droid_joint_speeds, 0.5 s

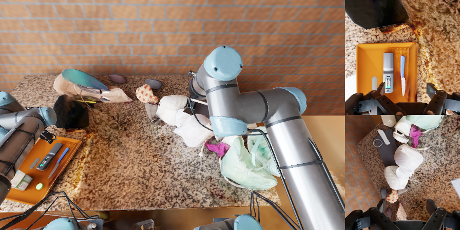R joints 100 -112 93 -103 -89 -59, 407 -134 527, 52 12 -85, -81 37 -45, 87. L joints 105 -90 110 -110 -90 -150, 415 603 205, 0 0 -100, -25 -97 0, 87. Camera -75 -48 998, 64 -2 -77, -2 -100 2

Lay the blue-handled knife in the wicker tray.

[0.00, 0.00, 0.00, 0.00, 0.00, 0.00, 0.00, 0.00, 0.00, 0.00, 0.00, 0.00, 0.00, 0.00]
